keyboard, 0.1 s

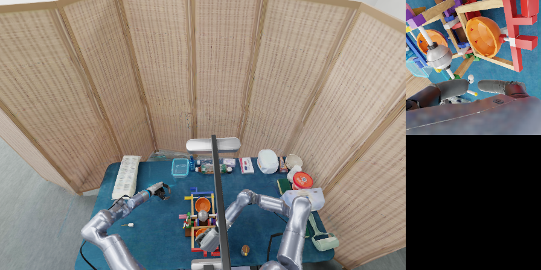R 11 1048 335, -23 83 51, -30 44 -85, 12, tips -9 102 111, -23 122 132, -28 81 85, -45 83 78, -63 85 72. L -192 1107 578, 84 52 -17, 4 25 97, 26, tips -5 93 119, 14 120 146, 16 84 79, 34 90 74, 51 88 66. Camera 1247, 0 72 69, 100 0 0

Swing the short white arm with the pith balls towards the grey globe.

R> a12 r1 w7 e2 l1 x5 L> a10 r4 s8 i1 e1 j2 z5
